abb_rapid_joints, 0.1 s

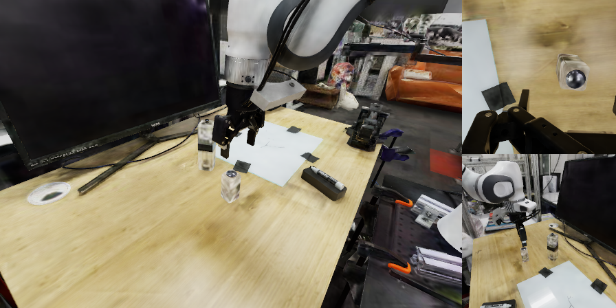R joints 9 12 12 -125 -4 139 31, 527 194 136, 2 1 -100, 17 99 1, 88. Camera 281 606 416, 46 -72 -52, -82 -57 5
MoveAbsJ [8.5,12.3,11.9,-125.0,-4.0,138.6,31.4], vmax, fine, tool0;
g_MoveTo 87.8;

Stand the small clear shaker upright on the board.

MoveAbsJ [9.3,15.0,11.9,-122.4,-4.4,137.6,33.7], vmax, fine, tool0;
g_MoveTo 87.6;
